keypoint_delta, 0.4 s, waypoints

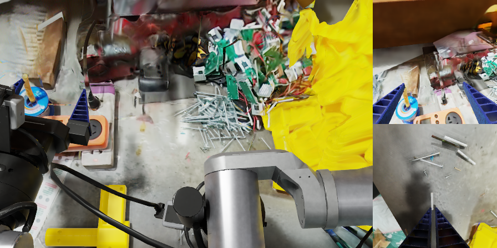R 76 801 95, 0 100 0, 20 0 98, 9. L -219 643 304, 16 26 95, 99 2 -17, 103. Camera 835, 0 94 35, 100 0 0

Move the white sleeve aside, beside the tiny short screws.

R498520499498501494499501505
